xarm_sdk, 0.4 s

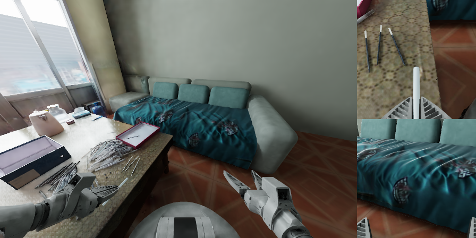R 333 -257 133, 93 0 -37, 0 -100 0, 119. L 305 329 58, 62 -29 -73, -43 -90 -1, 7. Base. Camera 37 23 593, 87 0 -49, 0 -100 -1
right.set_servo_cartesian([332.7, -257.5, 133.4, 180.0, -68.0, -0.2])
right.set_gripper_position(843)
left.set_servo_cartesian([305.5, 329.3, 57.8, -179.2, -43.1, -26.0])
left.set_gripper_position(51)
base.move(0.0, 0.0, 0.0)

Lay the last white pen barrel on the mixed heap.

right.set_servo_cartesian([332.6, -257.5, 133.3, 180.0, -68.0, -0.2])
left.set_servo_cartesian([314.2, 339.3, 69.4, -180.6, -42.3, -23.6])
left.set_gripper_position(0)
base.move(-0.2, 0.0, 0.0)
